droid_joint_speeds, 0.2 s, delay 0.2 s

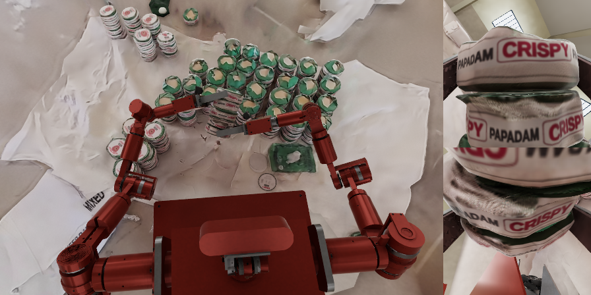R joints 150 -84 -114 -69 92 80 8, 424 9 405, 0 96 -28, 50 -24 -83, 86. L joints -134 -100 105 -55 -109 68 26, 534 -10 470, 3 -95 30, -51 24 83, 87. Camera 7 39 1274, 38 -2 -92, -7 -100 -1

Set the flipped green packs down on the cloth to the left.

[-0.21, -0.12, 0.26, 0.19, 0.35, -0.04, 0.57, 0.30, -0.20, 0.24, 0.59, -0.20, 0.20, -0.37, -1.51, 0.30]
